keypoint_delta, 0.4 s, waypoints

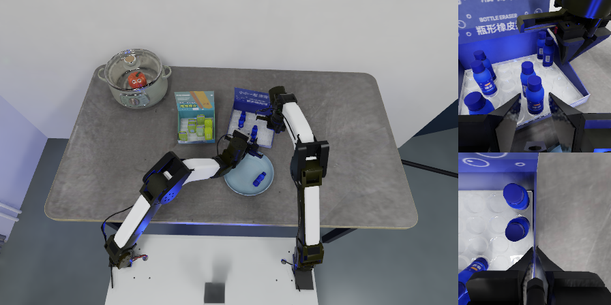R 210 942 615, 5 98 20, 97 0 -24, 2. L 111 939 570, 50 39 78, 84 1 -54, 35. Camera 981, 2 88 47, 100 -2 0

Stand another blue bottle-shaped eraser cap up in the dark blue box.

R501500499486499505511500499 L460461480495498503505498497
